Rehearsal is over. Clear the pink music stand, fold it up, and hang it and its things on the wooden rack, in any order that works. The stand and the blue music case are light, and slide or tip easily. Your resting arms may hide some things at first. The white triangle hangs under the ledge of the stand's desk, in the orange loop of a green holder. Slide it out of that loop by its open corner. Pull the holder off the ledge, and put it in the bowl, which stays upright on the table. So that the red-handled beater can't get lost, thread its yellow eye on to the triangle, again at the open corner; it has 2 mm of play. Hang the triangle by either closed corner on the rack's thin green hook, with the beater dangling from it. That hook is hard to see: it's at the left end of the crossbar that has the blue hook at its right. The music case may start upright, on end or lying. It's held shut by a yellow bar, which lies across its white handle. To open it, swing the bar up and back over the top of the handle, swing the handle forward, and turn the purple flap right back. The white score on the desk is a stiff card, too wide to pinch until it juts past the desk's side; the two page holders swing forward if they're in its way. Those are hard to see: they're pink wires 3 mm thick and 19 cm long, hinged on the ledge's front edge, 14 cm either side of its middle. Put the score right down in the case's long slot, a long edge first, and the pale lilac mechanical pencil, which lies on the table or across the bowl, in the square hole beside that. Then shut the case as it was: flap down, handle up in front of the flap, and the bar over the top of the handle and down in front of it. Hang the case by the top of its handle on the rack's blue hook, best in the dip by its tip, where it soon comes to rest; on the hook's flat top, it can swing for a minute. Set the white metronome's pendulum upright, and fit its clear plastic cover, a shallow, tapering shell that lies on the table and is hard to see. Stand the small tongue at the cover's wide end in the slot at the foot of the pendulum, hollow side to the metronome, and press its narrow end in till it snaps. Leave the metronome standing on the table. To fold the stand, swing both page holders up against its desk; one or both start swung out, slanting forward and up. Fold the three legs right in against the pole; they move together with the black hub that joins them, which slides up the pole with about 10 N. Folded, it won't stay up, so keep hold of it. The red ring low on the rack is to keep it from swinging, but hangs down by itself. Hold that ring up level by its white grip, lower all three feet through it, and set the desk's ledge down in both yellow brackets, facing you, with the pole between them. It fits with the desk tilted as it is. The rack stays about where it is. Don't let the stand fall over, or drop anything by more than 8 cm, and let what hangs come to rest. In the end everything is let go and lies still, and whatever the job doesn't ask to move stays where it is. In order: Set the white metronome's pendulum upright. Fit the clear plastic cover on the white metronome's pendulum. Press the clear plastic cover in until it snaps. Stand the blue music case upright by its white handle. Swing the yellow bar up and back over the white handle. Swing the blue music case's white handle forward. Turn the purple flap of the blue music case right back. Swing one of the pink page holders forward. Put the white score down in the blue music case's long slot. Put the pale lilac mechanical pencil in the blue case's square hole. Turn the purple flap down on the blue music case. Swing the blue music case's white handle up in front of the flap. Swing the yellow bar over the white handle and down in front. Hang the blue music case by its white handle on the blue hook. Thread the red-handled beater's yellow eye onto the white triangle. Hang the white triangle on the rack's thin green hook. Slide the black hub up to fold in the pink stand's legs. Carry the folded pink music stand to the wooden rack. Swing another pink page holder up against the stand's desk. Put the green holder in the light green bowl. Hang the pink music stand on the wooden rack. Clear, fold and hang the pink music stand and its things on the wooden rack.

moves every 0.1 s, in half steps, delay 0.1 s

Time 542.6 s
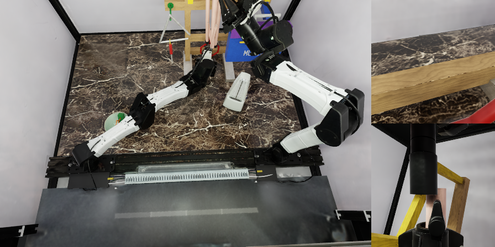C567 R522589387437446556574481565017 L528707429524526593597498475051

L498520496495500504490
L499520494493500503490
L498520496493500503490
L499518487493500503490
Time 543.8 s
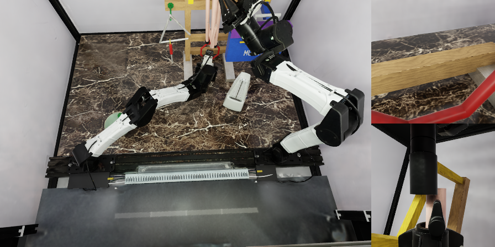C567 R522589387437446556574481565017 L528706422524525594597499476051

L497490453499500502490
L497486450
L496482447
L494476446499498502490
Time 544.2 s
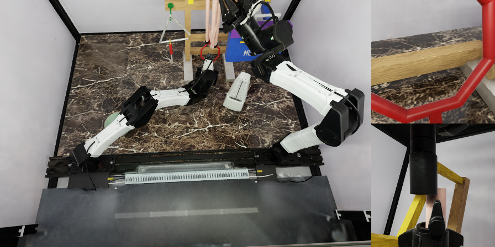C567 R522589387437446556574481565017 L528703414524523594597499476051

L496472447
L494466451499498502490
L493464452
L492458454501498503490
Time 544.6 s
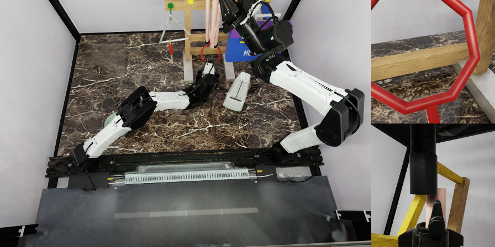C567 R522589387437446556574481565017 L528699407524522595597500476051

L493454455
L493450460
L492446461501498503490
L492440464
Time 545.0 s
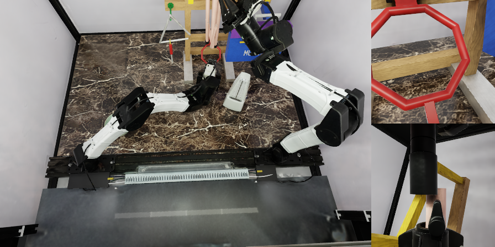C567 R522589387437446556574481565017 L528693401524521595597500476051

L492434464501498503490
L491430470502498504490
L491424473
L491422477
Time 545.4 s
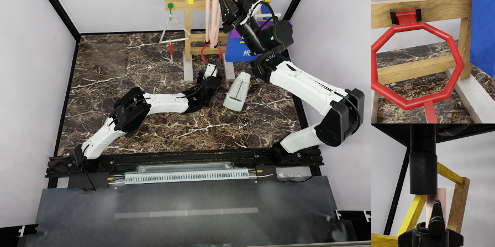C567 R522589387437446556574481565017 L529687397524520595597500476051

L491418480503498502490
L491414485
L491412487505498503490
L491422492
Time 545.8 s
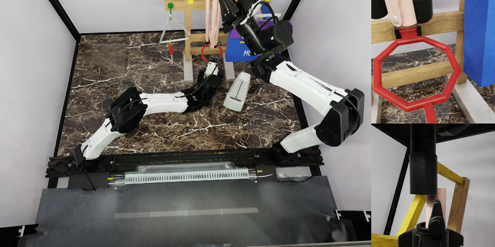C567 R522589387437446556574481565017 L529681395524520595597500476051

L492432495
L492442497
L491446499
L492448497
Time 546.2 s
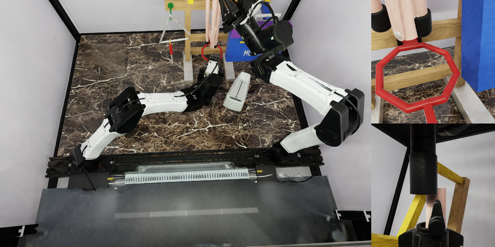C567 R522589387437445556574481565017 L529679394524520595597500476051

L491448499
L491450499
L493462500
L496480500
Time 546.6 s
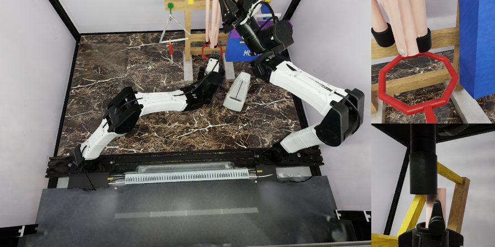C567 R522589387437445556574481565017 L529673393524519595597501476051

hold
L497512501
L497512501
R502506501 L499510502
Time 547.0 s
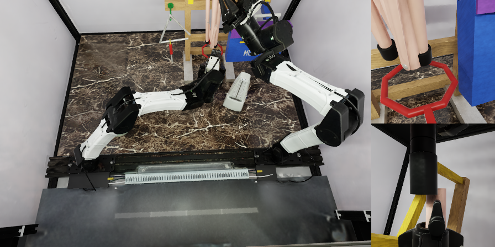C567 R522589387437445556574481565017 L529670393524518595597501476051

R502510501 L500510500
R502516501 L502508501
R503520499 L503508502
R503526499 L503508502
R503532499 L503512502
R503538499 L503514502
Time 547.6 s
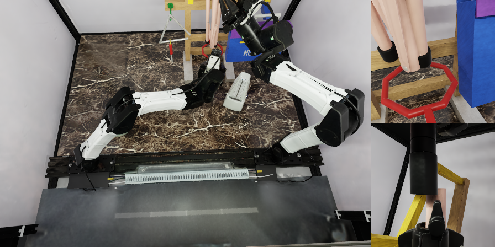C567 R523589387437445555574481565017 L529670393524518595597502476051

R503540499 L503514502
R504540500497500501490 L503514502
R504538500 L503514502
R506534499 L503514502
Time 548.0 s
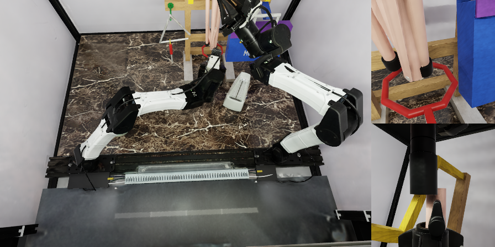C567 R522592387437446556574481565017 L529670393524518595597502476051

R507534500 L503514502
R507528500 L503514502
R507526500 L503514502
R506522502 L503514502
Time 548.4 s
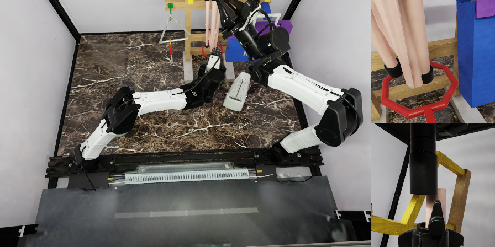C567 R523594386437445555574481565017 L529669393523518595597502476051

R506522502 L503514502
R506522502 L502514501
R505524503 L502512501
R503522502 L502512501
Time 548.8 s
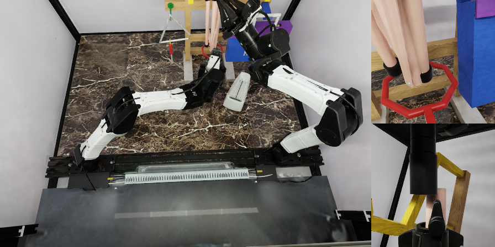C567 R523594386438445555574481565017 L529669393523518596597502476051

R502512501 L503512502
L502512501
R502494497 L502512501
R502492497 L502510501
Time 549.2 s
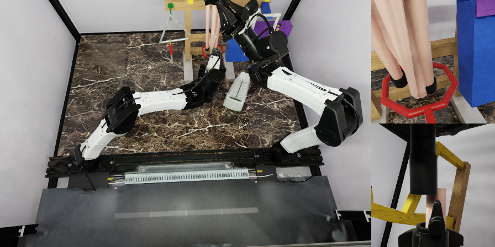C567 R523597387437446556574482565017 L529670393523518596597502476051

R502494497 L502510501
R501494498 L502510501
R501496498 L502510501
L502510501
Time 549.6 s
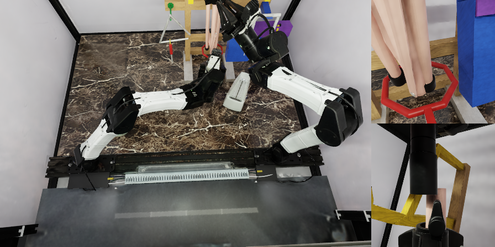C567 R523597387438445556574482565017 L529670393523518596597502476051

L502510501
R501500498 L502510501
R502504501 L499510502
R501506503 L499508502
R501510503 L500508500
R500516504 L500510500
R497524505 L499508502
R496530507 L499508502
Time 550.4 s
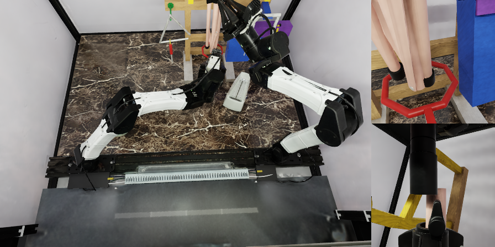C567 R524596386439444555574482564017 L529670393523518596597502476051

R493532507 L499508502
R492532509495500497490 L500508500
R492534509495498497490 L500508500
R491536511495498497490 L500508500
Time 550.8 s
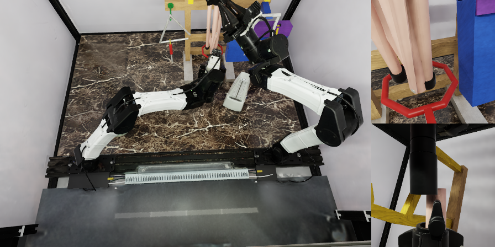C567 R525597386439443555575482564017 L529670393523518596597502476051

R490538512495498497490 L499508502
R490538512493500496490 L499508502
R489540514493500496490 L500508500
R487544516493500496490 L500508500
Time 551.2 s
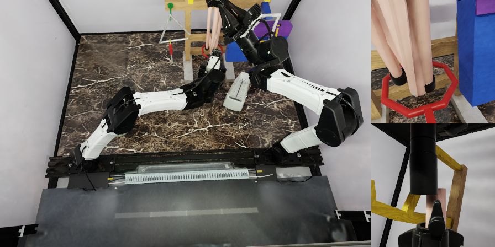C567 R525599386439443555575482564017 L529670393523518596597502476051

R486546517493500496490 L499506502
R486542517493500496490 L499506502
R486538517493500496490 L500506500
R485538519492500495490 L500506500
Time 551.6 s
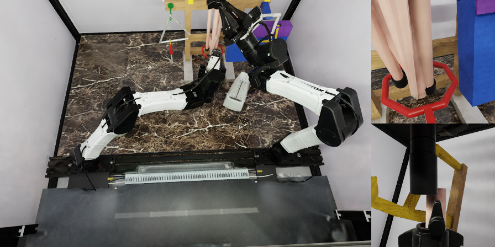C567 R525600385439442555575482564017 L529670393523518596597502476051

R484540521492500495490 L500506500
R483542522490500493490 L500504500
R483542522490500493490
R483540522490500493490
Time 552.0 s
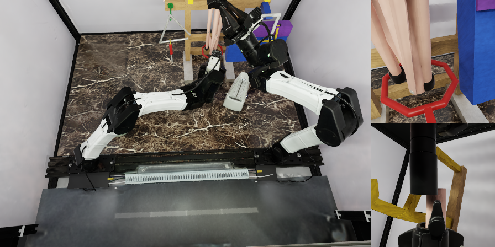C567 R526600385440442554575482564017 L529671393523518596597503476051

R485534519490500493490
R492522512493500496490
R498506503
R501494498
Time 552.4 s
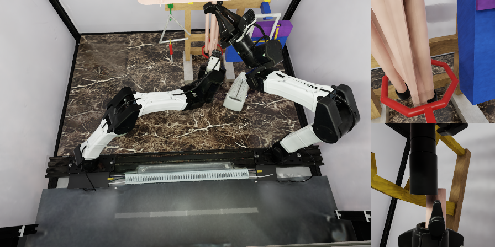C567 R523605388438446557574483565017 L529671393523518596597503476051

R502490497
R502490497
R503488502
R503488509499500502490
R505486515
R506484520497500501490
